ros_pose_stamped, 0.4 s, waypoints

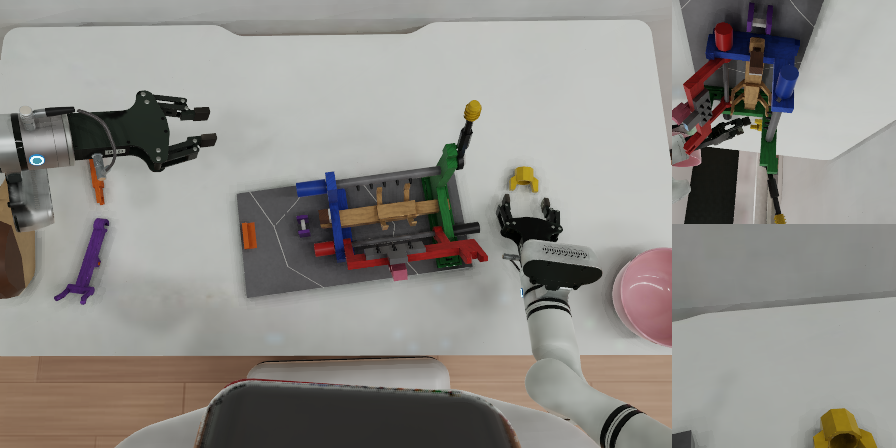R 354 -299 29, 86 -11 -50, -13 -99 0, 58. L 388 169 298, 24 -87 -43, 96 28 -2, 28. Camera 145 3 861, 22 1 -98, -2 -100 -2
right_pose: {position: {x: 0.3541, y: -0.2988, z: 0.0287}, orientation: {x: 0.864, y: -0.055, z: 0.500, w: 0.033}}
right_gripper: {position: 0.0577}
left_pose: {position: {x: 0.3885, y: 0.1687, z: 0.2979}, orientation: {x: 0.504, y: 0.679, z: -0.328, w: 0.421}}
left_gripper: {position: 0.0279}

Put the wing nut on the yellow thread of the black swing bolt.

right_pose: {position: {x: 0.3908, y: -0.3027, z: 0.0164}, orientation: {x: 0.864, y: -0.054, z: 0.500, w: 0.033}}
right_gripper: {position: 0.0586}
left_pose: {position: {x: 0.3885, y: 0.1686, z: 0.2981}, orientation: {x: 0.505, y: 0.678, z: -0.328, w: 0.422}}
left_gripper: {position: 0.0268}
